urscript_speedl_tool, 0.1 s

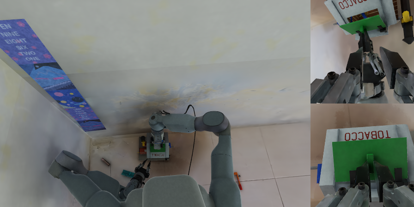R 7 1375 300, 1 96 -27, -100 0 -2, 8. L -52 1299 193, 34 59 73, -91 0 42, 22. Camera 1572, -1 91 41, 100 1 0

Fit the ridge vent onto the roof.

speedl(in_tool([-0.007, 0.001, 0.014, 0.01, -0.49, 0.01]), a=5) # right
rq_move(255) # right
speedl(in_tool([0.000, 0.000, 0.000, 0.00, 0.00, 0.00]), a=5) # left
rq_move(203) # left
